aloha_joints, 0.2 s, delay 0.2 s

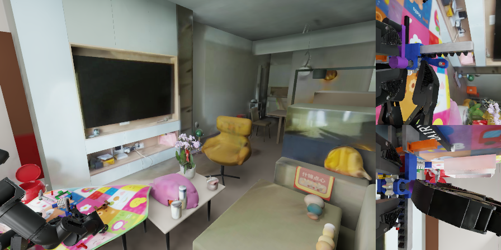R joints -26 -39 46 -67 85 -53 -50, 367 -58 117, 13 99 1, 1 -1 100, 37. L joints 9 4 -65 -96 4 1 76, 305 -62 122, 94 20 -29, 20 -98 -1, 20. Camera -243 -1218 1021, 89 39 -24, 41 -91 0
[0.155, 0.062, -1.142, -1.671, 0.068, 0.017, 1.332, 0.24, -0.454, -0.681, 0.810, -1.169, 1.482, -0.932, -0.879, 0.45]

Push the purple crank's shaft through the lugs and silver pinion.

[0.143, 0.058, -1.132, -1.669, 0.077, 0.023, 1.323, 0.00, -0.454, -0.681, 0.810, -1.169, 1.482, -0.933, -0.879, 0.00]
